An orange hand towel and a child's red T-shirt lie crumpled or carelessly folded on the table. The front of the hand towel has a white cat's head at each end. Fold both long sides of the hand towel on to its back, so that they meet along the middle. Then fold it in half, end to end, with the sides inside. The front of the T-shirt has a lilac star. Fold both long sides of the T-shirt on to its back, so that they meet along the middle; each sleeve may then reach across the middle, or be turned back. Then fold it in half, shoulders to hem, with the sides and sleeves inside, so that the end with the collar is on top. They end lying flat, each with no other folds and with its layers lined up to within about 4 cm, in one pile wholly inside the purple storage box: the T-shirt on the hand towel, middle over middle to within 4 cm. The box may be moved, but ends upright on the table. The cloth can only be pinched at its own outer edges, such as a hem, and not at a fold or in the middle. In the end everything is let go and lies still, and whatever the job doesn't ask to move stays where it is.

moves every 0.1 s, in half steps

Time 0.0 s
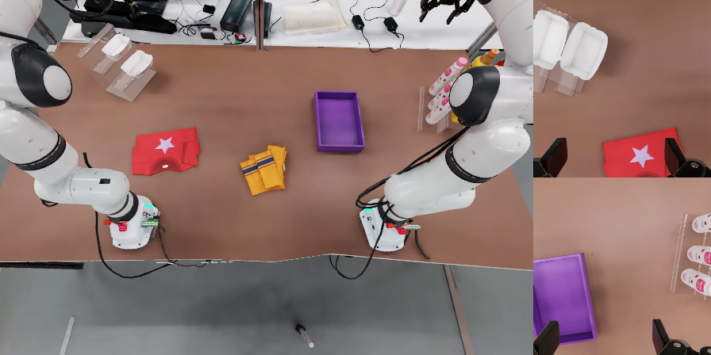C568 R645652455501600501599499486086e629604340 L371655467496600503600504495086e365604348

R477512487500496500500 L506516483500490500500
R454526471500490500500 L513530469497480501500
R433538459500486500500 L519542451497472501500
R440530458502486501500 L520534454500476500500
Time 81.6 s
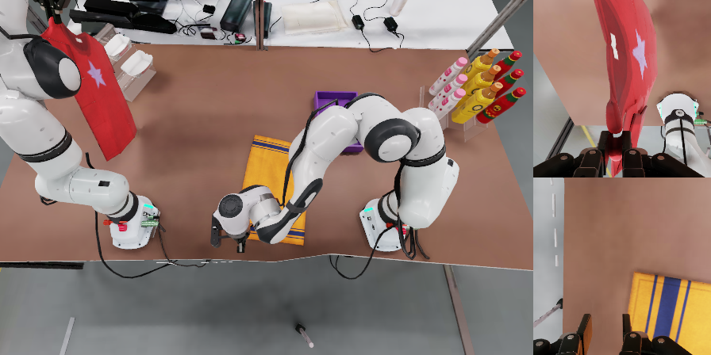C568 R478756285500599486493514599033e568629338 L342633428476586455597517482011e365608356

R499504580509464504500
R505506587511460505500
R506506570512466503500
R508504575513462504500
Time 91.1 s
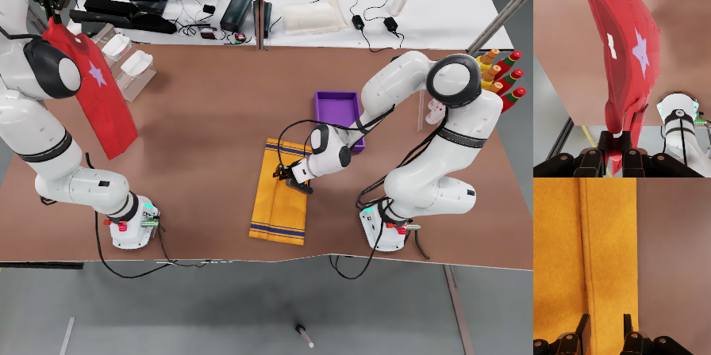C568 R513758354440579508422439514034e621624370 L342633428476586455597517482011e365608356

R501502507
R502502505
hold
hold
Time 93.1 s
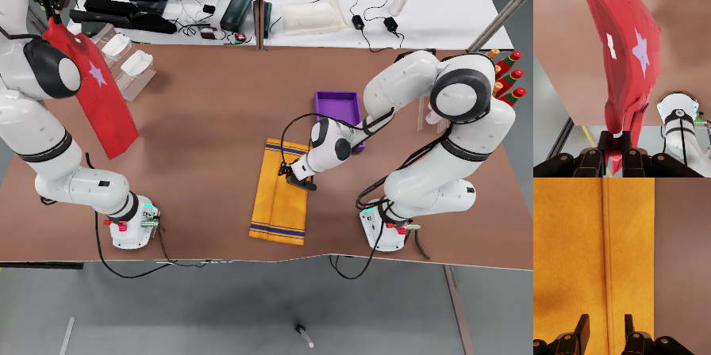C568 R519754354453588507413452515037e614612354 L342633428476586455597517482011e365608356

hold
hold
hold
hold
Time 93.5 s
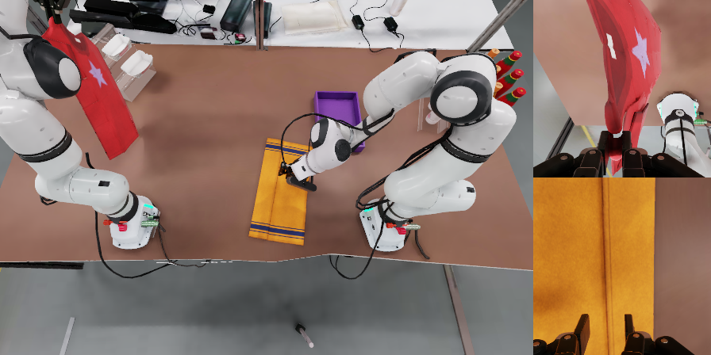C568 R519754354453588508413452514037e613611353 L342633428476586455597517482011e365608356

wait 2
L529506496505506498490
R500502500497498496500 L558512495510510498490
R502502501498498495500 L586518488515516496490
R501500503500498496500 L580516477513512495490
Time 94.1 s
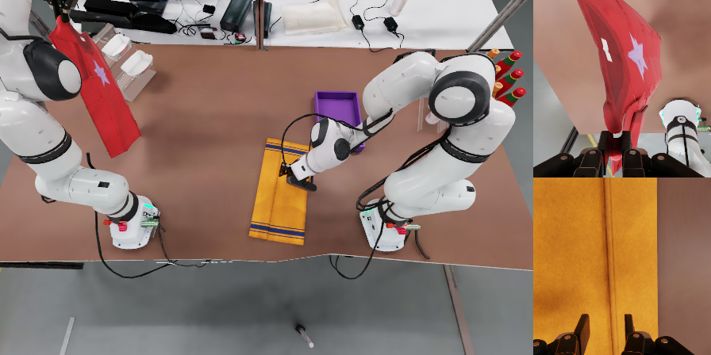C568 R520755353455589507413454517037e612611352 L348634431473588460595518476011e366607353

R497496505503496495500 L584522465513506495490
R497494507503496495500 L587530458514500494490
R497494510502494492500 L593540459514498494490
R497494510503494495500 L577538460512498494490
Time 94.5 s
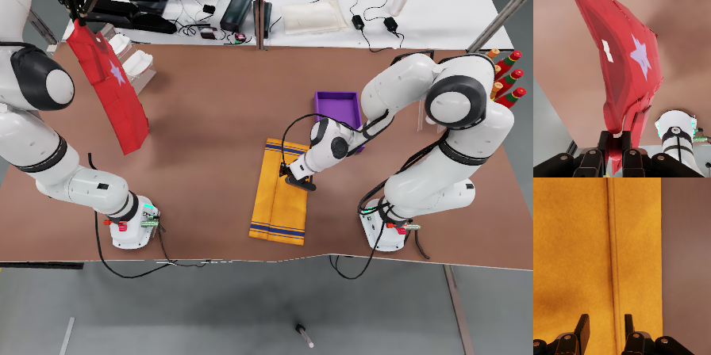C568 R520755353458590505411457517037e610610350 L359637430473590467594519473011e368603345

R497494510503496495500 L580542459512496494490
R499496506503496495500 L584546460512496493490
R503500504502496492500 L591552460514494494490
R508504502501496494500 L575544461512494494490
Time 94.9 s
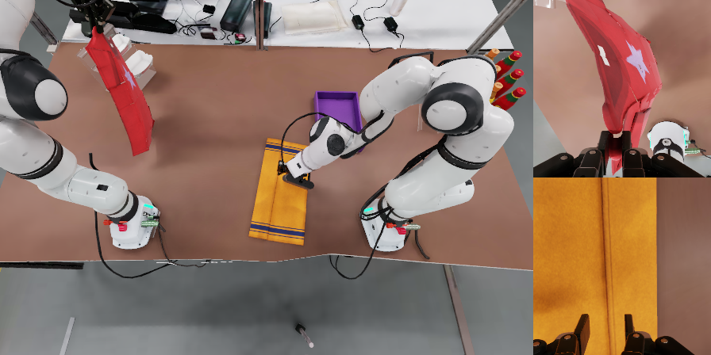C568 R519753355459591506410459516037e607609346 L369642429473592472594519472011e368601338

R514506498501496494500 L574550458512494494490
R520508496499498493500 L574556458514494494490
R522510495499498493500 L582564460517492493490
R523512493499496493500 L566554456514492494490
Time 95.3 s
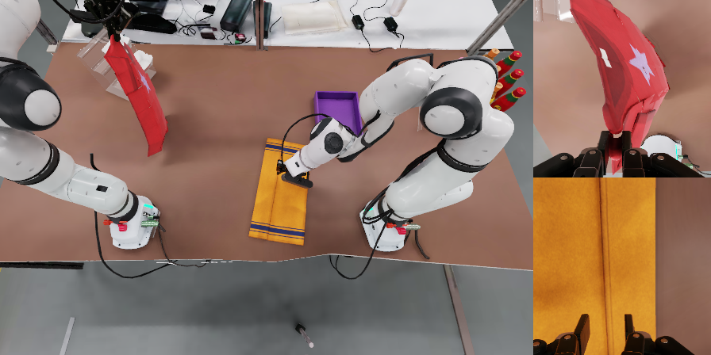C568 R519753355461592505409461516037e606608343 L379649429474594479594520473011e368599333

R521512493499498493500 L565556454513492495490
R513508495499498493500 L566562456516492494490
R507504499 L574570458519492494490
R504502500 L560560458514492494490
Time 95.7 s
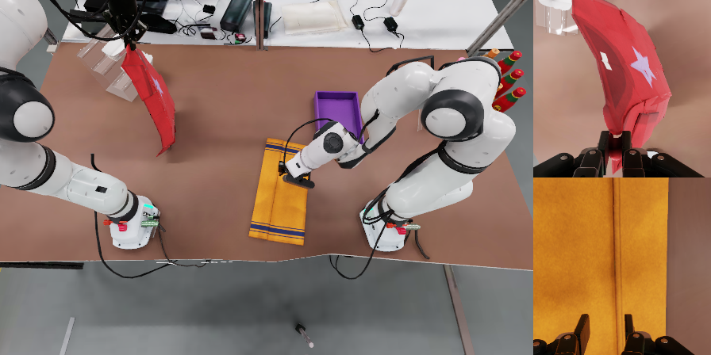C568 R521755354464593504408464515037e606607342 L388657428474596486594522474011e368598327

R504500502500500496500 L560562454513492495490
R501500503498500495500 L562564455515490496490
R502502501497500492500 L568570455516490494490
R508504502499500493500 L555558455513490495490
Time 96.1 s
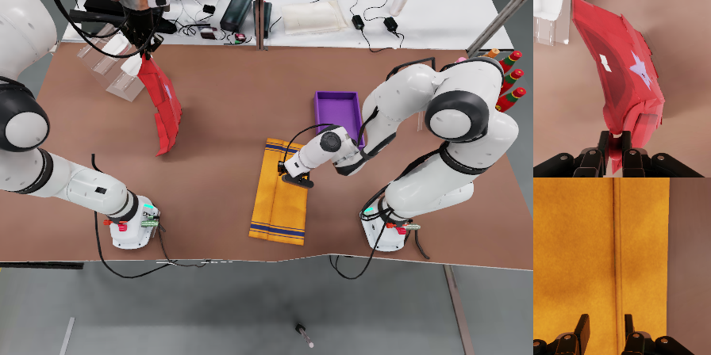C568 R521754354466594504407466515037e607607341 L397665427474596493594524476011e368598323

R508504502499500493500 L556558454512490497490
R505502504497500492500 L557560456512488497490
R500500504497500492500 L563566457514488498490
L549556459512490499490
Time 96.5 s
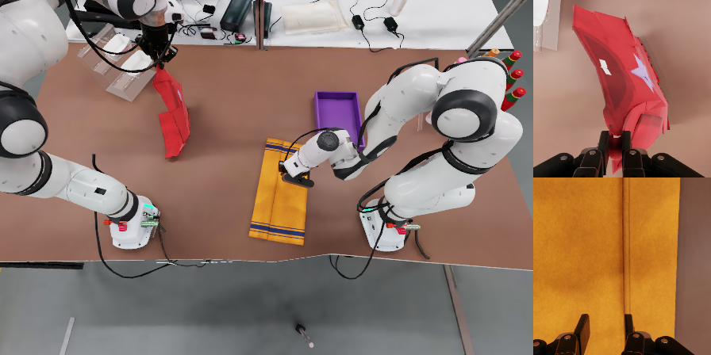C568 R523755355471595505406470515037e609606341 L406673425474597498594525478011e369598321

R496500498495500493500 L549558459512490499490
R495502497493500492500 L548560461513490500490
R493502497492500489500 L554566462515488501490
R487500494490500493500 L540554464513488502490
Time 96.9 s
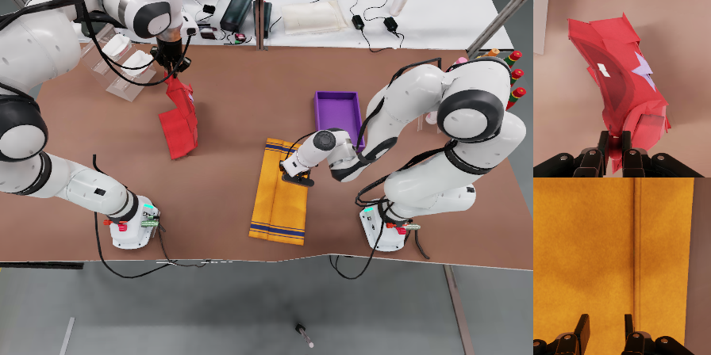C568 R526755356477597506404477515037e611606340 L415682422474597502595525480011e370598321

R484500492486500489500 L541556466512488503490
R481500493484498483500 L543560470513488504490
R478496496481498480500 L552568474513488504490
R467492495480500486500 L543560476511490505490
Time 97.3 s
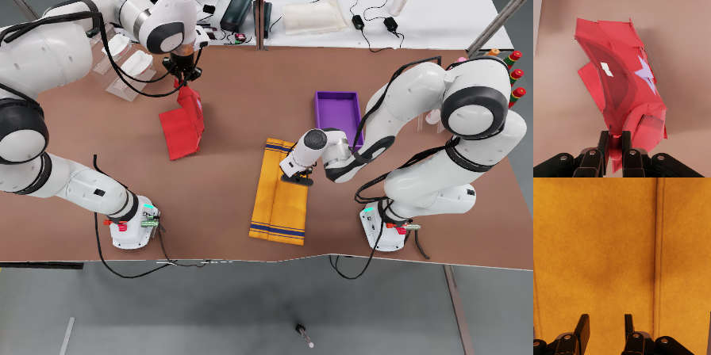C568 R529757357490599505402490516037e613606343 L423689420473596507595528483011e371598321

R465490494479500488500 L546564478508490506490
R467492495478500485500 L550568480508488506490
R471494495478500481500 L557574479510486507490
R467492491480500486500 L545562480509488504490
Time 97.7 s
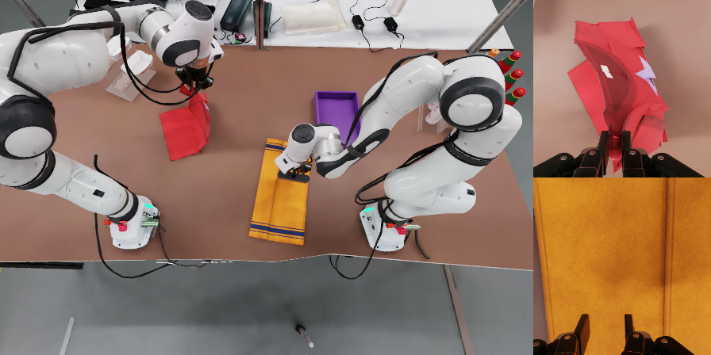C568 R531757358502600501401502516037e613609348 L431697418470595510594531486011e375599325

R468494489479500483500 L548564479508488506490
R475498488480500481500 L549564482508486506490
R482500491480500477500 L556568481510484507490
R478502491481500484500 L548556483507486503490
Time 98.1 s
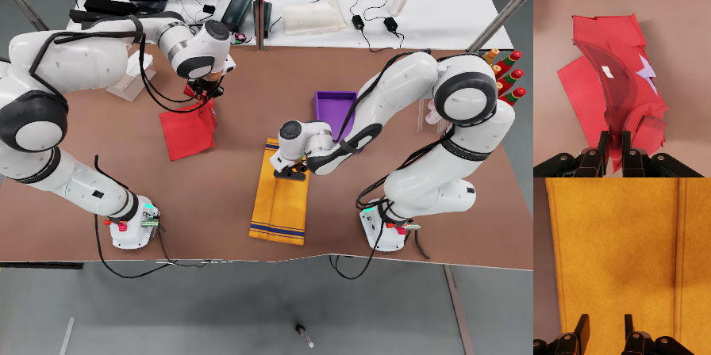C568 R533756358515599498402515516037e612611352 L439706416467593513593534489011e379600330

R499506488486500493500 L553558486506486505490
R526512484489498504500 L555562487506486505490
R554514484492498507500 L562568486508486506490
R546510487494498508500 L552556485506486505490
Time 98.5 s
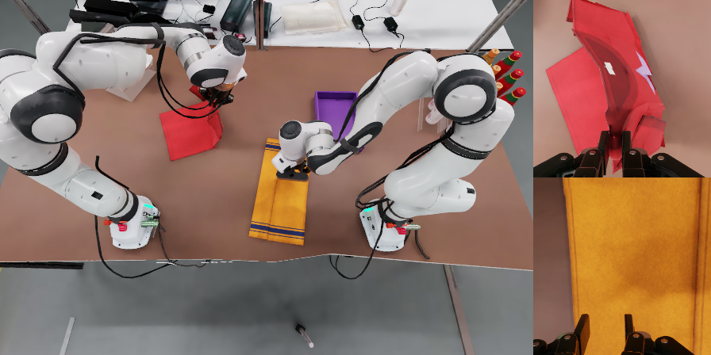C568 R537757357518598495403519516037e613612354 L445713415464592514593537492011e383603336

R550520493502498514500e529478467 L553562486506486505490
R547530500508496520500e516474457 L555564487505484507490
R553540501514494522500 L559570484505484509490
R542530505512494517500 L547556485503486508490
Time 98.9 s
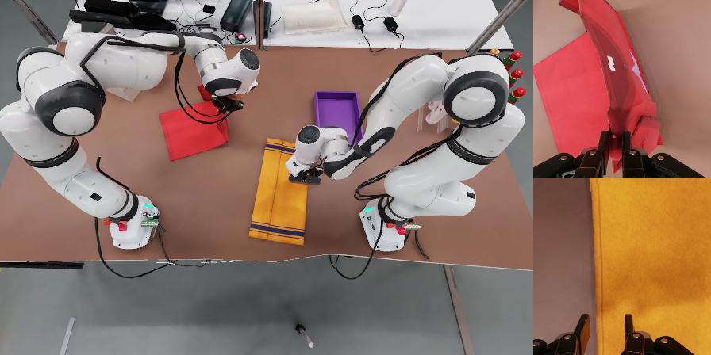C568 R548763354511599495402512515037e618609350 L455723413461591515592540496011e391608343

R521516508510498512500 L548560483503486508490
R495500511507500508500 L548562483502484510490
R478494514507500508500 L553568483504482511490
R472492513505502509500 L544554483504484511490
